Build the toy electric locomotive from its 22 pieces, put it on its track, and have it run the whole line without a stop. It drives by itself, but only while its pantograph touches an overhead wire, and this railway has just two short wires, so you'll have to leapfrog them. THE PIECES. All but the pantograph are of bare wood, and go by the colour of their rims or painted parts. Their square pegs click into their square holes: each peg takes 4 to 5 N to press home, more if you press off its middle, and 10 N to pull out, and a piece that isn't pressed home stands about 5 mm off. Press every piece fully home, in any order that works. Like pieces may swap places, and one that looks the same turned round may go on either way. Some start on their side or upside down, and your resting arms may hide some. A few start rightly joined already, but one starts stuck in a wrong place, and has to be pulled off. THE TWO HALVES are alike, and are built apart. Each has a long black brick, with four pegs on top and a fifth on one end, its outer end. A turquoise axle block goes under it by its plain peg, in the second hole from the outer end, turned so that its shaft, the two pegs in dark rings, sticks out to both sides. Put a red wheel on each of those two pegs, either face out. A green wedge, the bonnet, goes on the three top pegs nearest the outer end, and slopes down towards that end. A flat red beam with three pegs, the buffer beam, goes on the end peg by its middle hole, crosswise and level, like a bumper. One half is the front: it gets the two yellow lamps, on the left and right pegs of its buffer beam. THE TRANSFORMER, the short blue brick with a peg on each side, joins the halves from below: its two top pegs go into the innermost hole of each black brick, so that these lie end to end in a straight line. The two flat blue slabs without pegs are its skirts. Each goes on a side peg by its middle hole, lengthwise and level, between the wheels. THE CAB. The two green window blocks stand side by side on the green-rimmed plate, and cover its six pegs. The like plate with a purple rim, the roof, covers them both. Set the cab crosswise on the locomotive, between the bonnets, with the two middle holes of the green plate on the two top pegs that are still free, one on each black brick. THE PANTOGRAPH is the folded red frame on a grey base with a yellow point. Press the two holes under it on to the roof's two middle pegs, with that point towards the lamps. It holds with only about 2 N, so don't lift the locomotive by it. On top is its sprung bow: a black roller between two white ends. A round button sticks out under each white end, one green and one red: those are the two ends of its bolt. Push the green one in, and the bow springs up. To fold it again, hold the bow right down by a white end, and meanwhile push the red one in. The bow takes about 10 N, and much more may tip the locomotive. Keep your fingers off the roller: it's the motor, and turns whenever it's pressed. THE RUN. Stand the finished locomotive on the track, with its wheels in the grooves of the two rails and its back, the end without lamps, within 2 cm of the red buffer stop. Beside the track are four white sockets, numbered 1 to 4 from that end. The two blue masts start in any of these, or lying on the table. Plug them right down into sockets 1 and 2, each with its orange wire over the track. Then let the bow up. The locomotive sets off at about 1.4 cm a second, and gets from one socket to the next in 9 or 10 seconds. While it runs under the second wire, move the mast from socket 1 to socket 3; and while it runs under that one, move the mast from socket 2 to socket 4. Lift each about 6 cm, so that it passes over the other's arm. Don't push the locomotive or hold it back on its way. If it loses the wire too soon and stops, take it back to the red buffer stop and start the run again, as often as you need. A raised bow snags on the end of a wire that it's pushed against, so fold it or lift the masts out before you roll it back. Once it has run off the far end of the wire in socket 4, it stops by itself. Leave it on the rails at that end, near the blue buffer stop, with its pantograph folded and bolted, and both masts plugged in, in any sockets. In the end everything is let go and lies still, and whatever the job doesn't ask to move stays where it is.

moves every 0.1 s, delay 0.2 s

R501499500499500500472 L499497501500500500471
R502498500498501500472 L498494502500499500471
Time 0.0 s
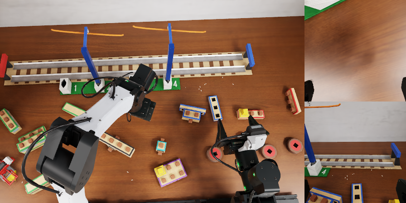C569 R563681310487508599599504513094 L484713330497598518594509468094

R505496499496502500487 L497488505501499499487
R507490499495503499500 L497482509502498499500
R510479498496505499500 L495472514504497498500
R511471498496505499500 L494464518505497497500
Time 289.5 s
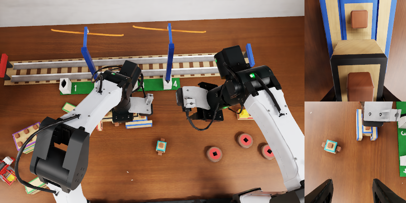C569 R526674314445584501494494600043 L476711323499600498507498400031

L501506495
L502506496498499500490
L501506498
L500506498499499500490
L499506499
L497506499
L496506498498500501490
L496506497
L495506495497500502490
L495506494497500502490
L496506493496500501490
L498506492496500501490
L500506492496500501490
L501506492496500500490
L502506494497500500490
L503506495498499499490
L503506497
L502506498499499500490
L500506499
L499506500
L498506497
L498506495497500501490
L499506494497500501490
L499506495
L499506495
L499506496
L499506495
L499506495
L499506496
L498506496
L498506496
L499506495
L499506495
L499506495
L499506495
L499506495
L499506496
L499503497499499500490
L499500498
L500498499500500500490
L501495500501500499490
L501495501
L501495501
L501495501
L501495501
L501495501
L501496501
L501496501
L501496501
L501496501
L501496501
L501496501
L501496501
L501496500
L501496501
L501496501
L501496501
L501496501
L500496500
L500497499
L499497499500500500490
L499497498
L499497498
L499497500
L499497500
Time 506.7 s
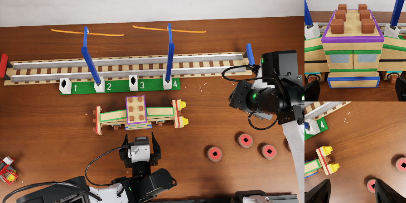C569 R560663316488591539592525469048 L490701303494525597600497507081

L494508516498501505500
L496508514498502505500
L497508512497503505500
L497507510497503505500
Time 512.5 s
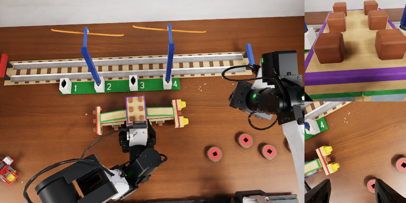C569 R560663316488591539592525469048 L487705315494527596600503506073

L502499501
L502499501
L502499501
L502499501
L502499501
L502499501
L502499501
L502499501
hold
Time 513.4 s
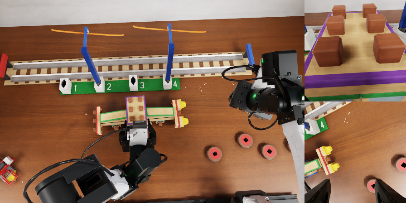C569 R560663316488591539592525469048 L488704315494526596600502506073

hold
L501500501500500500460
L501500501500500500460
L500500501500500500460
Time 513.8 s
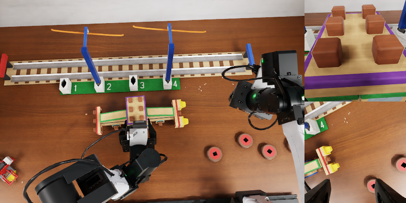C569 R560663316488591539592525469048 L488704315495526596600501505069

L501500501500500500460
L501500501500500500460
hold
hold
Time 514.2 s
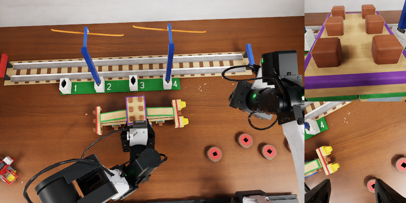C569 R560663316488591539592525469048 L488704315495526596600501505064

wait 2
R500503500499501500522 L500498501501499499490
R500505499498501501522 L500496502
R500511498496502501511 L500494502502499498490
R499516497494503502500 L500492503503498498490
R499524496491504502500 L500492503503498498490
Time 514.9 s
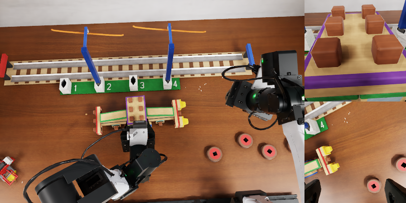C569 R560663316488591539592525469070 L488704316495526596600501505064

R498529495489506503500 L500492503503498498490
R497537492487507504500 L500492503503498498490
R496542489485509505500 L499493502503498498490
R495544485483510506500 L499493502503498498490
